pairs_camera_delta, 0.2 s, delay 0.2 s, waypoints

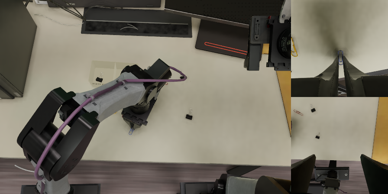R 264 -77 572, -2 -16 99, 100 -1 2, 87. L -35 86 828, -2 37 93, 90 41 -14, 8. Camera 818, 3 -36 -93

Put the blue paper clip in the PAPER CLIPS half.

R: position x=+0 y=+0 z=+0 rotation rx=+0.2 ry=+0.0 rz=-0.1 grip=+1 | L: position x=+0 y=-14 z=-38 rotation rx=-0.5 ry=-0.6 rz=+0.4 grip=-8
